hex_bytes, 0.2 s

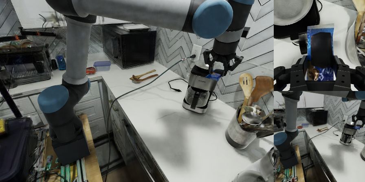R 346 247 526, 23 94 25, 73 0 -68, 41. Camera 570, 1 56 83, 100 -1 0

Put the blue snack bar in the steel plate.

87C7B382E800800800FD8
